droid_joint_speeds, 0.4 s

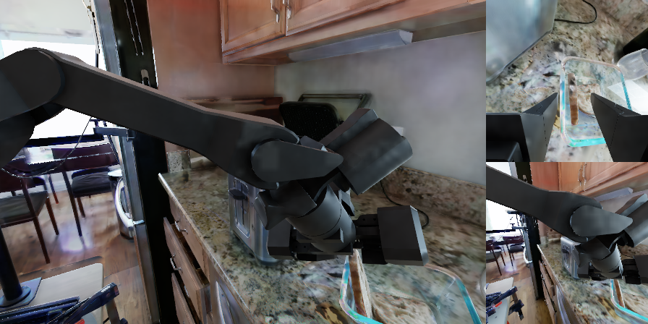R joints -25 127 105 -30 -22 -54, 541 -176 115, 67 11 -73, 48 -82 32, 41. Camera 263 -356 351, 47 83 -29, 87 -50 -2

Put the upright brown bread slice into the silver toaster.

[0.02, 0.09, 0.05, 0.04, 0.01, 0.02, 0.52]
